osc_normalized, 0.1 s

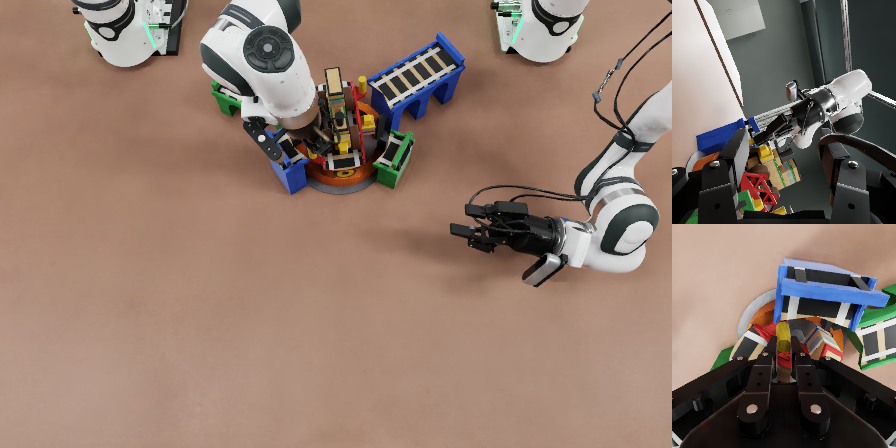R 371 -40 160, -12 11 -99, -76 -65 2, 16. L 553 243 202, -14 -96 23, -25 25 93, 58. Camera 859 22 1059, -33 -1 -94, 0 100 -1

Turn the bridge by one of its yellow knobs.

[0.000, 0.000, 0.000, 0.005, -0.002, -0.003, 1.00, 0.000, 0.000, 0.000, 0.000, 0.000, 0.000, -0.32]
